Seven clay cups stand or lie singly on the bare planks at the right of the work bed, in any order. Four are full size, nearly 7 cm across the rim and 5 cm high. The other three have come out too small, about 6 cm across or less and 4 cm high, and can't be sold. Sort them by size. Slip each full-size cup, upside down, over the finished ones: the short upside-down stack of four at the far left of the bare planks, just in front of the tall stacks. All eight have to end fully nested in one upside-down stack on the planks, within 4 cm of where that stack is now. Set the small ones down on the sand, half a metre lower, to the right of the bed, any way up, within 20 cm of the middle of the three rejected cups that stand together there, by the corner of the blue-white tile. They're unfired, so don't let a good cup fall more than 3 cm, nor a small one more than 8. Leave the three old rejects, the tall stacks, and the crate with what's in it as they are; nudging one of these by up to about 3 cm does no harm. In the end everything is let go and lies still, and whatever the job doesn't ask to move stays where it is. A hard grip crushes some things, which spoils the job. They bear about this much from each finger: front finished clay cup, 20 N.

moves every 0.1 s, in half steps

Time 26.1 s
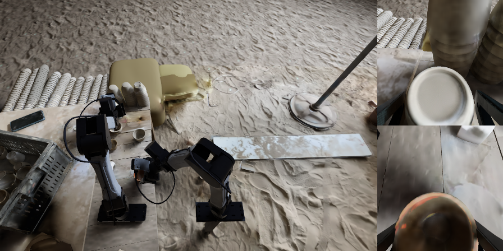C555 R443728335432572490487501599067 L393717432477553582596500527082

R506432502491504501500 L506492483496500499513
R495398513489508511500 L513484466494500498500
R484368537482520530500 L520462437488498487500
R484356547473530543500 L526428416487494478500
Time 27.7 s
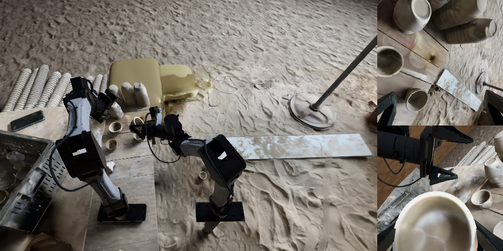C555 R440678376406506534529567569067 L409683402530577556553438558097

R507416621478548562500 L571428422461484417500
R506430612480544559500 L570428428462484415500
R507448595485538550500 L568434434460484414500
R510462581488534543500 L569440438458484413500
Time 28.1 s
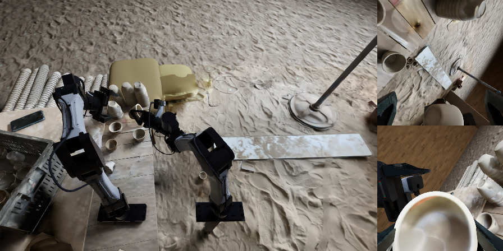C555 R438675391415492552525582552067 L416672395552570550525432569097

R512468564496526533500 L567442449461484418500
R513472554500522523500 L564444456464484422500
R512468537504516517500 L563452469468488432500
R512466526508512514500 L560460478472492440500
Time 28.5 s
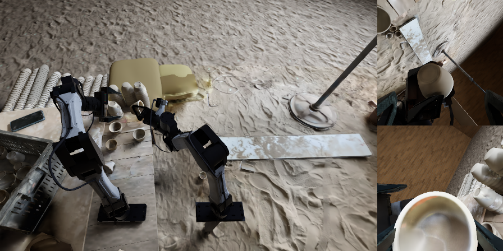C555 R439676396420489559522586546067 L423667392567559546503436577097

R512466520509508510500 L547474484476494452500
R510468519510506508500 L535486486478494462500
R508472518510506508500 L529494485481496471500
R505472515510506508500 L524496488484498479500
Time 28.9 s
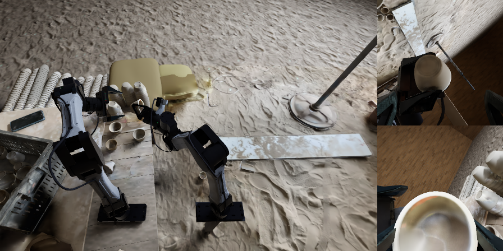C555 R439674397421487560521586546067 L426665391573551545490442581097

R505476510509504505500 L520490488489500483500
R506486507505504504500 L518490487491500486500
R505494504 L518490487492500486500
R503498503 L516492487492500486500
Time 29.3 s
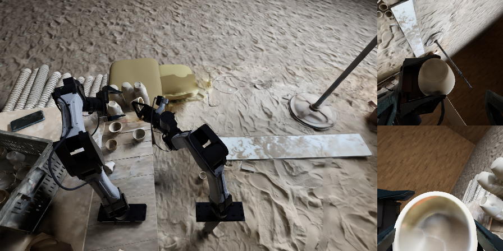C555 R439671398422483561519585549067 L427665392574549545488444582097

R503502503 L516494487492502488500
R501504503 L511492487494502493500
R501504503 L508494490495502496500
L504496495
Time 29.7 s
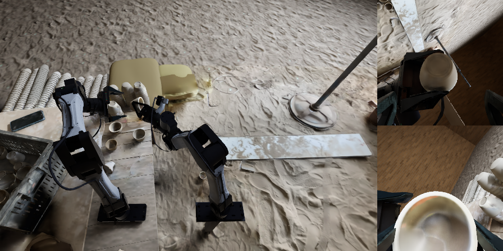C555 R439671398423483561519585549067 L429665390577548543486447583097

L501496498
L499496502
L499496502
L497498503
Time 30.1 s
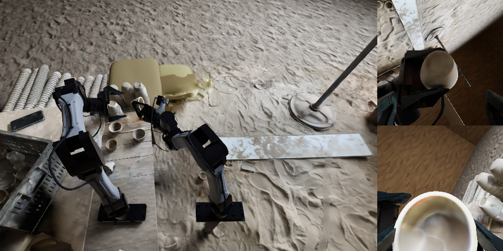C555 R439671398423483561519585549067 L429664390577548543486447584097

L497500501
hold
hold
hold
L517510513505498504500
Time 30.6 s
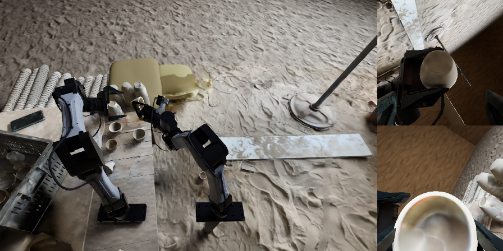C555 R439671398423483561519585549067 L429664390577548543486446583097

L533518526508498507500
L552528531506498507500
L556524532508496507500
L544516530508494507500
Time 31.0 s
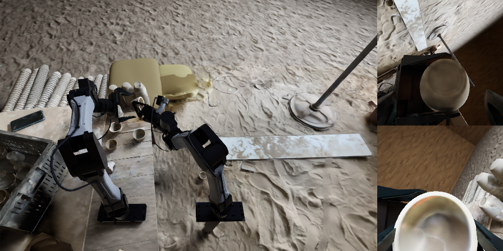C555 R439671398423483561519585549067 L439670393578548540489447584097

L532514527508492507500
L517510524506492507495
L509510516504492506495
L502502511507492505495
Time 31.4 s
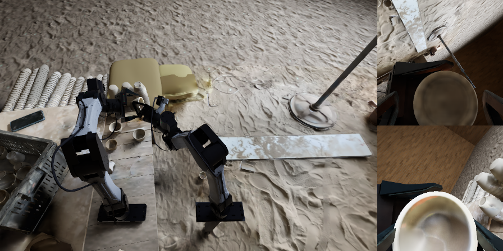C555 R439671398423483561520585549067 L443673396578548541489447584093

L497498507505494504495
L497494503507494505495
L495490502506494507495
L496492500506496507495
